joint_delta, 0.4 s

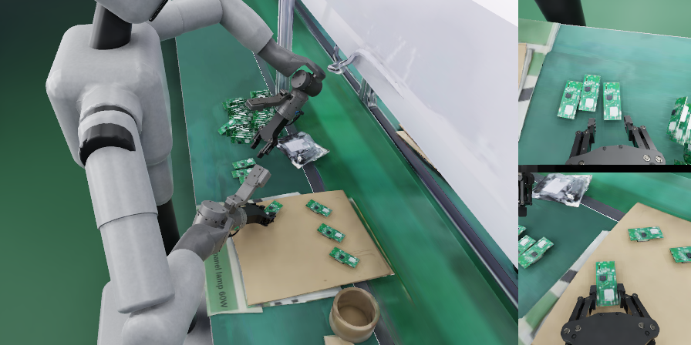R joints 13 56 -76 -121 46 10 -32, 302 -49 42, 64 51 -57, 62 -78 0, 31. L joints -89 28 134 -62 -39 -60 -80, 326 203 56, -63 -14 -76, -22 98 0, 43. Camera 131 -784 869, 15 73 -67, 98 -20 0

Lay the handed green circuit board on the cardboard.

R500500500500500500500489 L503478518519505468500499
